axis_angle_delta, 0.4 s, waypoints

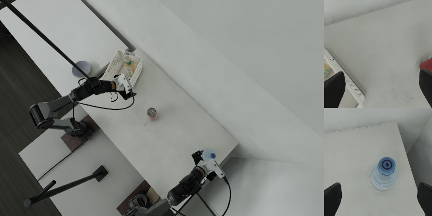R 426 -371 214, 62 -10 -78, -18 -98 -2, 88. L 405 197 233, 60 -18 -78, -31 -95 -2, 88. Camera 301 -171 1079, 17 18 -97, 72 -69 0

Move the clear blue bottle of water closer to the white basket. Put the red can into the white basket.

right position: 1.0 -0.4 0.1; rotation: -0.51 -0.86 0.02 1.8
left position: -3.0 -12.1 -3.5; rotation: 0.04 0.27 -0.96 13.9; gripper: 8.8
